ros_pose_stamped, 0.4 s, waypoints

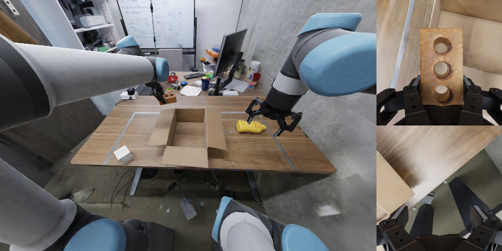R 327 -245 299, -3 2 -100, -66 -75 0, 85. L 598 178 251, 10 -33 -94, -98 -19 -4, 48. Camera 32 17 615, 69 3 -72, 2 -100 -2
right_pose: {position: {x: 0.3266, y: -0.2449, z: 0.2992}, orientation: {x: -0.936, y: 0.351, z: 0.015, w: 0.003}}
right_gripper: {position: 0.0849}
left_pose: {position: {x: 0.5981, y: 0.1785, z: 0.2509}, orientation: {x: 0.757, y: -0.629, z: 0.149, w: 0.097}}
left_gripper: {position: 0.0475}

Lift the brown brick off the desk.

right_pose: {position: {x: 0.3266, y: -0.2449, z: 0.2991}, orientation: {x: -0.936, y: 0.351, z: 0.015, w: 0.003}}
left_pose: {position: {x: 0.5055, y: 0.0525, z: 0.3257}, orientation: {x: 0.769, y: -0.594, z: 0.186, w: 0.143}}
left_gripper: {position: 0.0076}
